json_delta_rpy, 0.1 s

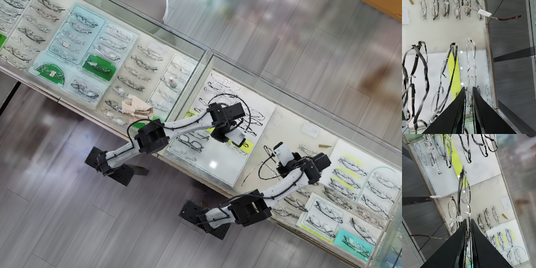R 356 -388 103, 16 30 -94, 93 -38 3, 8. L 343 -152 45, -17 -40 -90, -98 10 14, 14. Camera 133 -139 1522, 11 6 -99, 48 -88 0

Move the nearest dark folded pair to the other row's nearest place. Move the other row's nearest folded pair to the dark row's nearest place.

{"right": {"grip": 0.03}, "left": {"position": {"x": 0.1, "y": -0.6, "z": 0.7}, "grip": 0.20}}
